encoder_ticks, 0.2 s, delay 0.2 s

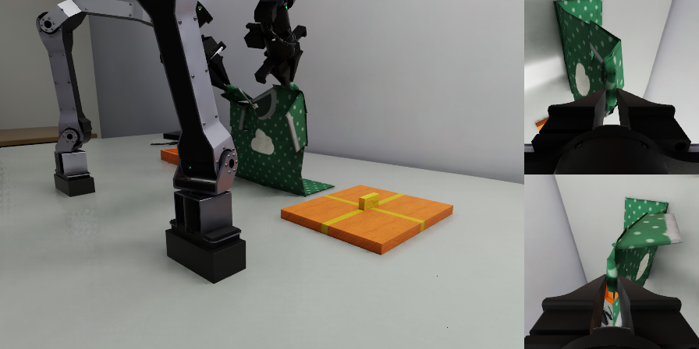R joints 16 73 69 -41 -8 -74, 338 -169 282, 64 31 -71, -76 6 -65, 12. L joints -37 86 80 -40 -7 61, 342 56 276, 61 -33 -72, 77 3 64, 12. Camera -298 -708 260, 70 68 -23, 70 -72 0
2226,2884,2830,1582,1960,1206,12,1626,3024,2958,1590,1968,2739,12

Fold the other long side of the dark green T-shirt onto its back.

2290,2780,2722,1389,1938,1211,0,1533,2946,2849,1440,2024,2655,0
